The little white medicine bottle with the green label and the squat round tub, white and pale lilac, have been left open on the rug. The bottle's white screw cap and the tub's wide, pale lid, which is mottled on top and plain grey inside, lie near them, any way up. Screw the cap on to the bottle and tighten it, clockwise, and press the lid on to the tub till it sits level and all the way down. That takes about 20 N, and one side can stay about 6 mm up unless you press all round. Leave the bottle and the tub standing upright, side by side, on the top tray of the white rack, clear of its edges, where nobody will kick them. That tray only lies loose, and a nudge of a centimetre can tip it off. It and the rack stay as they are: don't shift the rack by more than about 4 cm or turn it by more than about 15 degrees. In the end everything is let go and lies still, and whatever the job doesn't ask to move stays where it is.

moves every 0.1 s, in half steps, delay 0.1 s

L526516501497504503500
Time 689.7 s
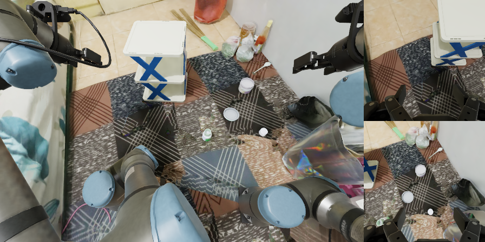C561 R594592346504588546600500490087 L415593362505588548600499491088

L552534500496508505500
L589558499491514508500
L606570498489518509500
L622578498488520511500
L623580499488520511500
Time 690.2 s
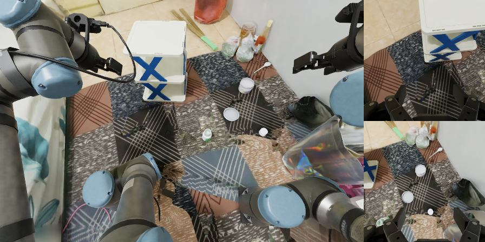C561 R594592346504588546600500490087 L434606362505591542598504480088

L623582499488520511500
L623582499488522511500
L623582499488522508500
L626582499488522508500
L625582498488520508500
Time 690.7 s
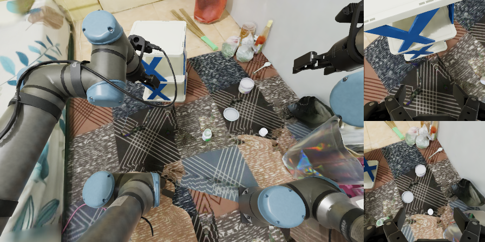C561 R594592346504588546600500490087 L463624362504595532592509463088

L625582498488522508500
L623582499488522508500
L625580501488522508500
L625578501488522508500
L625578501488522505500
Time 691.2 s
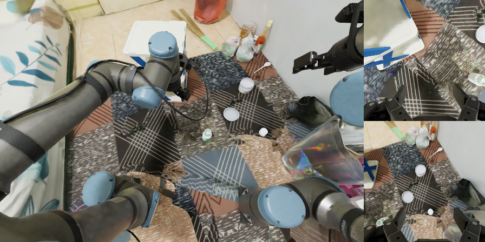C561 R594592346504588546600500490087 L491643361502598522584510446088

L625580501488522505500
L625580498488522505500
L626580499488522505500
L625580501489522504500
L626580499487522502500
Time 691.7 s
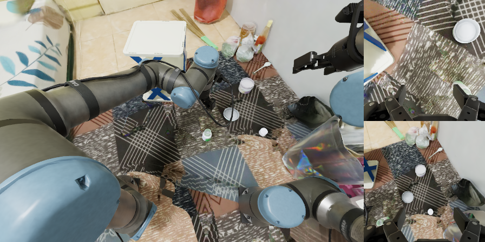C561 R594592346504588546600500490087 L520662361501599511573507432088

L625580498487522502500
L622578498487522502500
L616578499487522502500
L596562497490518502500
L577550499493514502500
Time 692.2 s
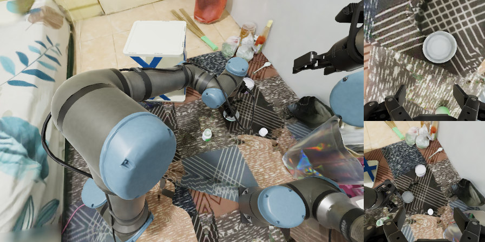C561 R594592346504588546600500490087 L547679361500600502560501420088

L541526498496508502500
L517512499
hold
hold
hold
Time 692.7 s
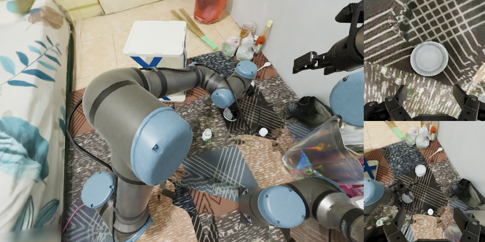C561 R594592346504588546600500490087 L552682361500600500557500418088

L512524505
L521546510
L522558511
L516552509
L509544505
L506540502
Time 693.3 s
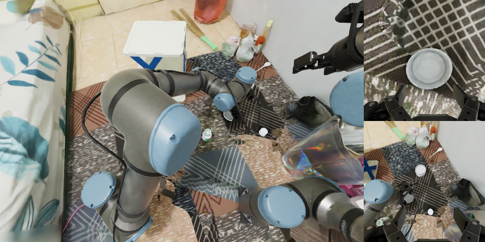C561 R594592346504588546600500490087 L556693363500600500557500418088

L507526504
L510518506
L509506505500498500460
L503504503500498500460
L500502500500500500460
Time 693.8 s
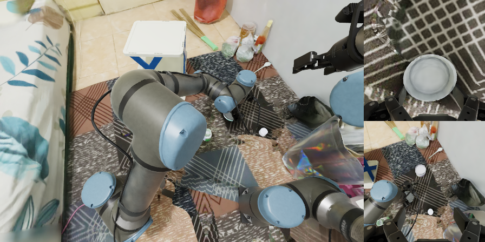C561 R594592346504588546600500490087 L557696364500600500558500418083

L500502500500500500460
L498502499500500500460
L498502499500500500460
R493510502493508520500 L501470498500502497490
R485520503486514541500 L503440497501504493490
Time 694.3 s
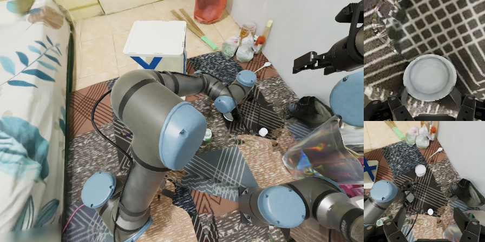C561 R594593346503589546599503489087 L557696364500600500557500418083

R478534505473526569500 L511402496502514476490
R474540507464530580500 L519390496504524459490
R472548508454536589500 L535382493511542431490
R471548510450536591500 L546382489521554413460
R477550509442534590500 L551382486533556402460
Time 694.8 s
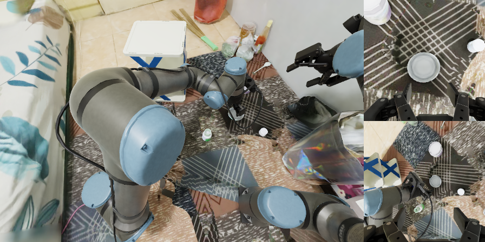C561 R588603347454585524574552458087 L564671362540592501532487406059

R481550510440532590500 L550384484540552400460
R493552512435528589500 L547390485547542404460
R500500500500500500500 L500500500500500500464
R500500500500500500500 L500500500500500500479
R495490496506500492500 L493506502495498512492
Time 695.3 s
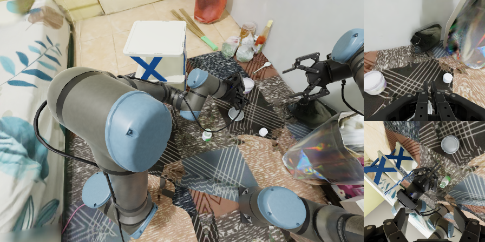C561 R585608347430570513550561438087 L571657361575566503507496400000

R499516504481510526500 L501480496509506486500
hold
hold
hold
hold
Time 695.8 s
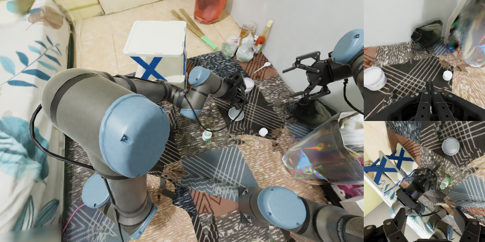C561 R585610348423563510540560431087 L571655360579562503505499400000

L489524504498500521540
L478546510496500541540
L465572517496498567540
L459584521497498578540
L454594521495498587540
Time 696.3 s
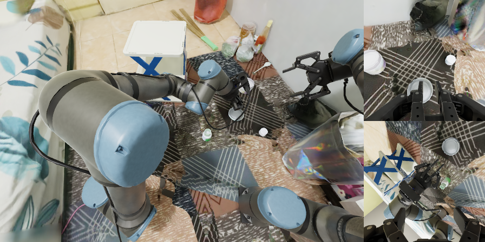C561 R585610348423563510540560431087 L565666363551586502506498400038

L454594521496498586540
L462578517498496571538
L470562514498498558526
L484534507498498530514
L493514505500500513500
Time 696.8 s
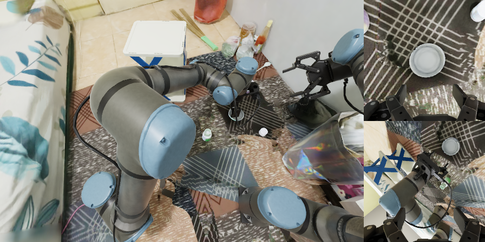C561 R585610348423563510540560431087 L557683366500600500509500400088

hold
hold
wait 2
L513522500
L526546501
L526558501
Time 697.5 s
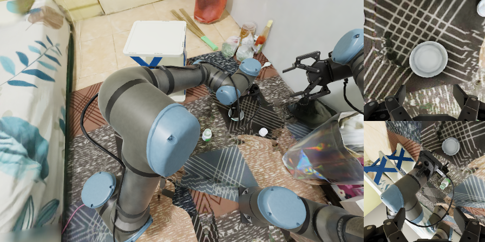C561 R585610348423563510540560431087 L559686366500600500509500400088

L517552501
L509544502
L506542500
L508528499
L511520499
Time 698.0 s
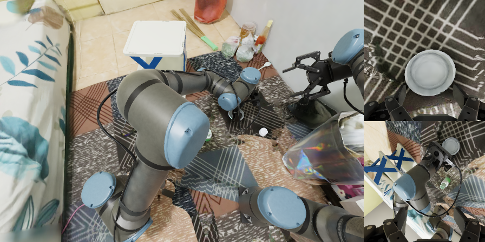C561 R585610348423563510540560431087 L562696367500600500509500400088

L510508501500500500460
L504504501500500500460
L500500500500500500460
L500500500500500500460
L500500500500500500460
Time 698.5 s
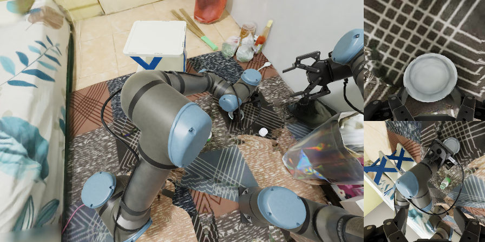C561 R585610348423563510540560431087 L563697367500600500509500400082

L500500500500500500460
R503510500491502514500 L501472498500500497490
R506520500481506529500 L503442497500500494490
R510532501467510551500 L508408494501506477490
R512538502458510562500 L512398492503508466490
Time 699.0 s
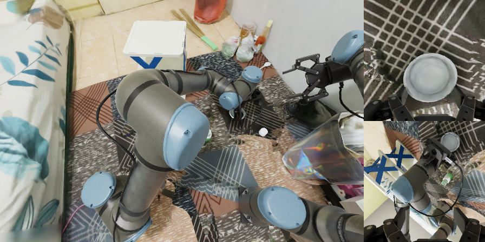C561 R586613348414551507528558424087 L564689366505600500508500400082

R506542502455508566500 L520386483508516438490
R499542502456504562500 L526380475512520421490
R482532500467502545500 L529380472519522406490
R469522503478500529500 L530386470522520406490
R473510501491500511500 L527392471523518407490
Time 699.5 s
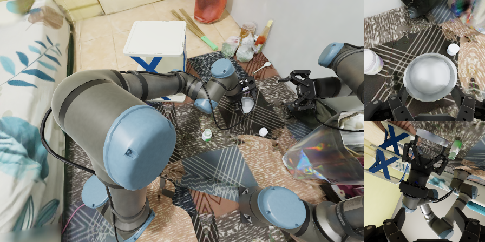C561 R584621348401512500504539408087 L570662361562578505495510401082

R489506501496500505500 L527394471525516408490
L523404472526512417490
L520414473525508424490
L517428477519506437490
L515438482517504446490
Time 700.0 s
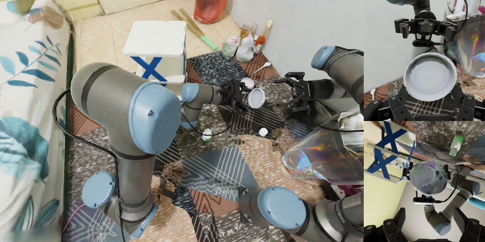C561 R582622348400510500504537407087 L576640354597522508500533405082

L508466491510502469490
L503488497503500487490
hold
hold
hold
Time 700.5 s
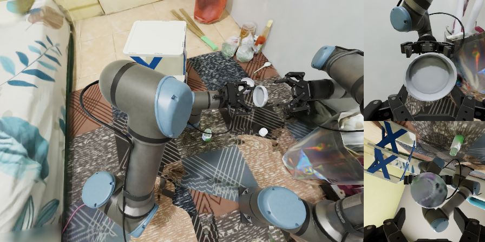C561 R582622348400510500504537407087 L577636353599508507504536407082

hold
R480500499
R457500498497500500500
R449500499
R457500498
R467502499
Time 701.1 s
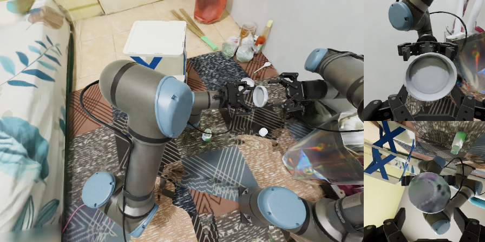C561 R575622348400509500503536407087 L577636353599508507504536407082

R469504500
R477508502
R485510503
R494506500500500500460
R497500500500500500460
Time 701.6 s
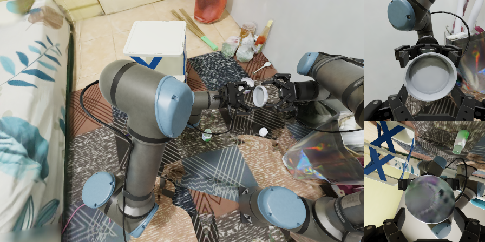C561 R571624349400509500503536407087 L577636353599508507504536407082

R498498499500500500460
R499500502500500500460
R500500500500500500460
R500500500500500500460
R500498500 L501498498502500501514
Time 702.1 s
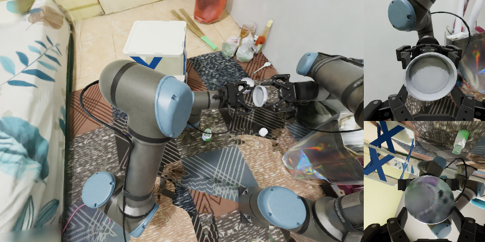C561 R571624349400509500503536407081 L577636353599508508504536407082

R499498502 L501498498502500501507
R499498502 L501498498500500500507
R498500499 L500500497500500500505
L493506502
L486514504
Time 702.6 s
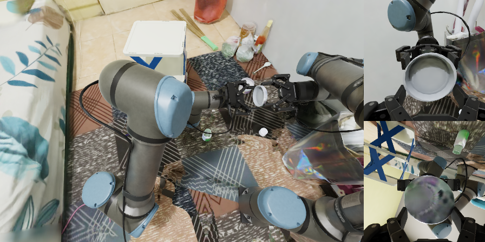C561 R571624349400509500503536407081 L577636353599509508504537407088

L471514504
L460510501
L453506500
L452502498
R513510516509498486490 L437500497499500502500
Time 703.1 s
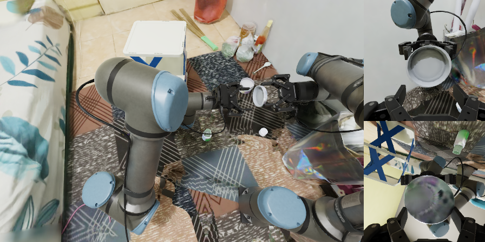C561 R571624349400509500503536407081 L568638354599509507504536407088

R525522532516498474490 L426498495497502503500
R521536549525498458490 L425516489490508512500
R508544556528498451490 L434536486482514521500
R493556573536494436490 L455554483476520529500
R490566583539490429490 L470560483474520531500
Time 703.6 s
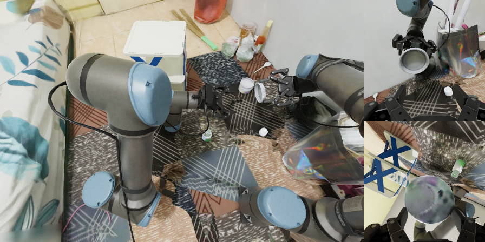C561 R574632359409541502520550416081 L553644351598521498493526404088

R484578599544480414490 L451558472475518523500
R484584609546474405490 L416554463479514516500
R483588616543466400490 L390542460485510506500
R484586615538464399490 L389534461489508501500
R485584611527462403490 L388526463491506498500
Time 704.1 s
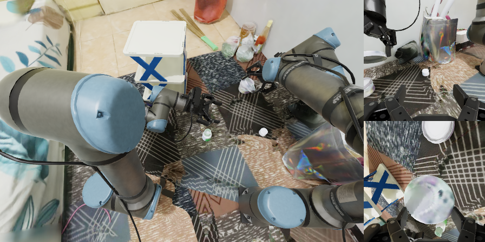C561 R570652384460591511573539444081 L535656344594531483479508402088

R486582603521464407490 L389522464493504496500
R490570578511472431490 L402518467
R492560553507480451490 L415514473498502496500
R497534526502490479490 L453508484
R495516512501496493490 L480502493
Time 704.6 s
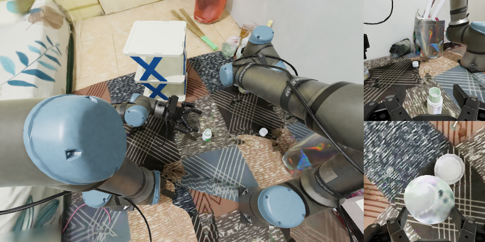C561 R568667400507598518593500464081 L514660337594527479477505403088

hold
hold
hold
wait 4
R525512511
R550522521500500497490
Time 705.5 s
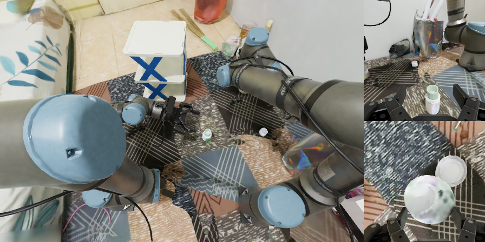C561 R568667401506598518593500464081 L514660337594528479477505403088

R582538533
R593542539
R582544533
R560540525498498499490
R532534511
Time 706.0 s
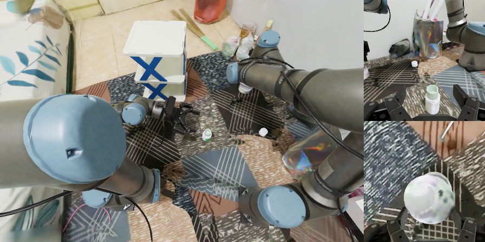C561 R586676408508598518593499464081 L514660337594528479477505403088

R518528507
R504520501
R503520500
R501518498
R501516498
